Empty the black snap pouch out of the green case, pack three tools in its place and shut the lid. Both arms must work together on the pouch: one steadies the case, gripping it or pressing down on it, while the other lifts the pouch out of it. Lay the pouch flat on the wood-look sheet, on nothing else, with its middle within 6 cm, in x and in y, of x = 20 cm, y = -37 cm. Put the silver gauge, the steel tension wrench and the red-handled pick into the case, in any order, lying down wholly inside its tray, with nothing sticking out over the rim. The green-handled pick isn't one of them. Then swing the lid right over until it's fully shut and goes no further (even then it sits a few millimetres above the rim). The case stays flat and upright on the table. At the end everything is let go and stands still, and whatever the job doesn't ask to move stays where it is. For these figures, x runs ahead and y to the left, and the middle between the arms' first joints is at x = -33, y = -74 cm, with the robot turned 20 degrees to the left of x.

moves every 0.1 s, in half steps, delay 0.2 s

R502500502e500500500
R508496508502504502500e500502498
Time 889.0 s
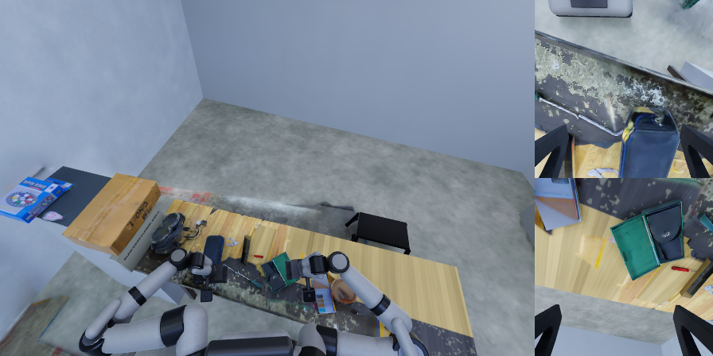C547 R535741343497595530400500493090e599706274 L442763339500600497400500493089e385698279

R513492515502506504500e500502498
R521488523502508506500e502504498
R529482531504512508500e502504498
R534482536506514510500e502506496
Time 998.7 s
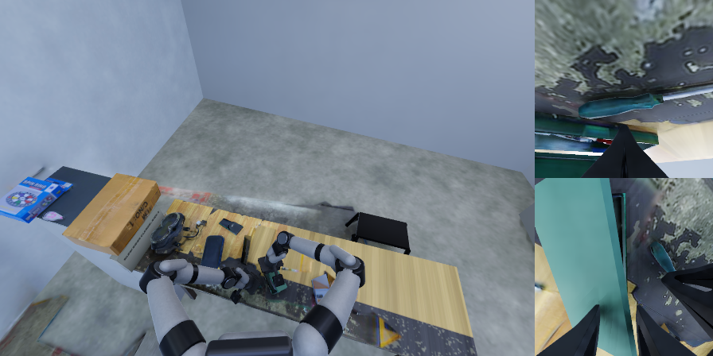C547 R500782357487599494407486465029e566689322 L485793350534588533430500571000e419680314

R494516492500500498495 L484490491e479498483
R494516496500500498495 L484490489e475498481
R494516496 L480490493
R496516496 L484492491
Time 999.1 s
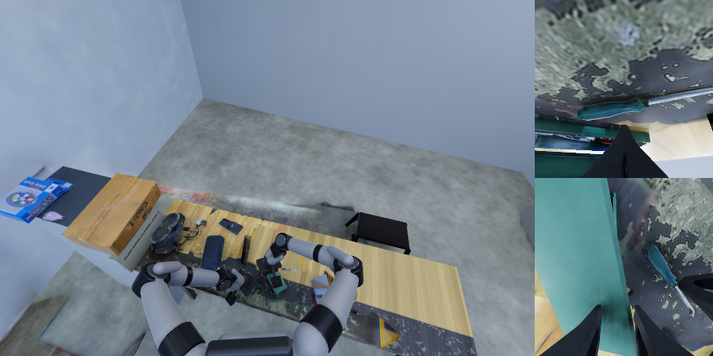C547 R498784356487599493407486466023e565691322 L481790349533588534430499571000e416678311

R500516498 L486492491
R500514498 L486494489
R500512498 L486494491
R502510500 L488494491e483502485
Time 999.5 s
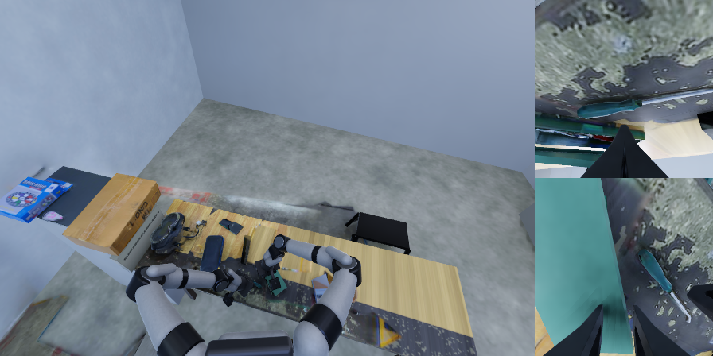C547 R497786355487599493408485465023e565692323 L479789348534588534430500571000e413678308

R504510502 L488496491e481504485
R504510502 L490494498
R502508500 L492496492
R502508500 L494496492
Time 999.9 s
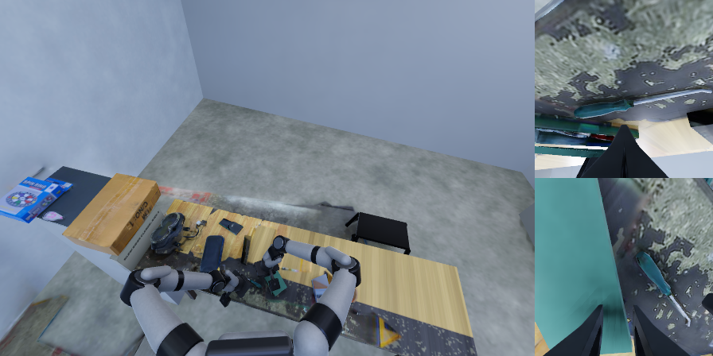C547 R496787355487599493408485465023e564693323 L476788347533588534430499571000e411677306

R502508500 L494496494
R502510500 L492496494
R504508502 L492498492
R504510502 L496498494e488506491
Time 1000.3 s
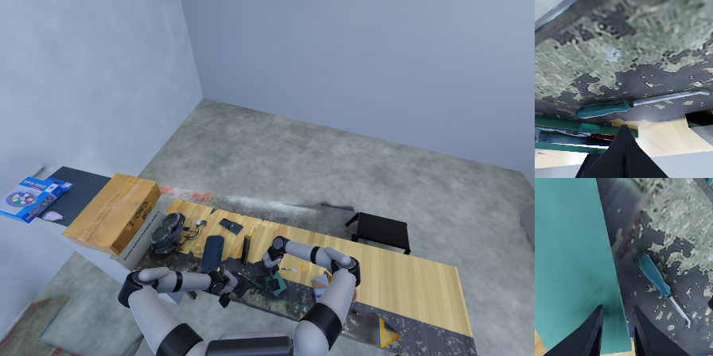C547 R496788354487599493408485465023e564693323 L475788346534588534430500571000e410677305

R504512502 L498500496e488508493
R502512500
R502514500
R504514502
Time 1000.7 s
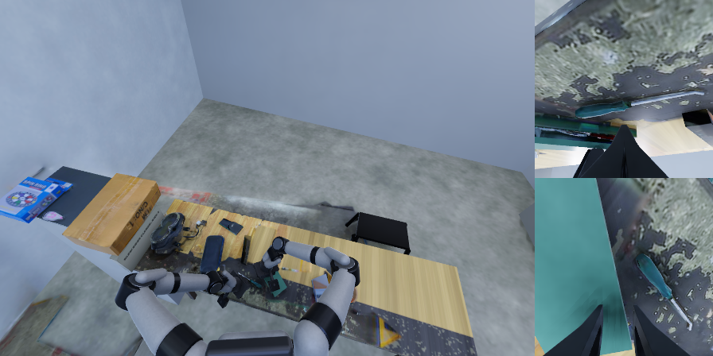C547 R496789354487599493407485465023e564694323 L474787346534588534430499571000e409677304

R504512502
R504510500
R506510500
R506510500
